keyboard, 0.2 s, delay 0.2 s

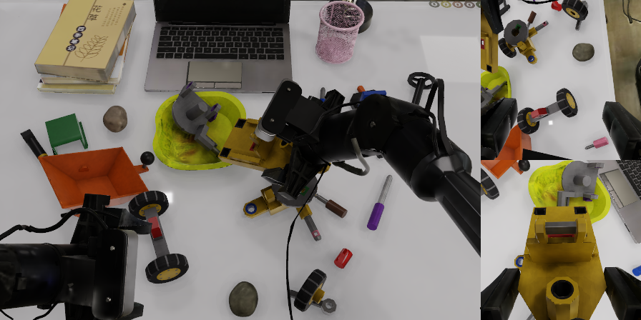R 65 574 410, -44 79 43, 45 -22 87, 74. L -123 540 216, 53 77 36, -9 47 -88, 77. Camera 726, 0 83 56, 100 0 0

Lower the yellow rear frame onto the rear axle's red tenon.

R> a14 r17 s16 i5 q2 x41 L> r5 s8 i2 e2
